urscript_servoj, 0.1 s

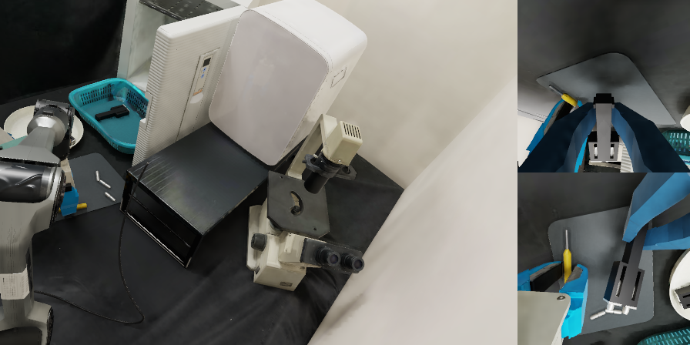R joints 49 102 -75 1 64 26, 259 -34 16, 6 -1 -100, 39 92 2, 23. L joints -6 62 -28 -53 46 22, 230 88 48, 37 -57 -73, 69 69 -19, 15. Camera -108 -560 879, 71 23 -67, 57 -75 35
servoj([0.8552, 1.7795, -1.3062, 0.0145, 1.1227, 0.4549]) # right
rq_move(216) # right
servoj([-0.1031, 1.0903, -0.4842, -0.9233, 0.8084, 0.3828]) # left
rq_move(230) # left

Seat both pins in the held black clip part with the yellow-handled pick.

servoj([0.8501, 1.7793, -1.3020, 0.0162, 1.1286, 0.4556]) # right
rq_move(214) # right
rq_move(238) # left
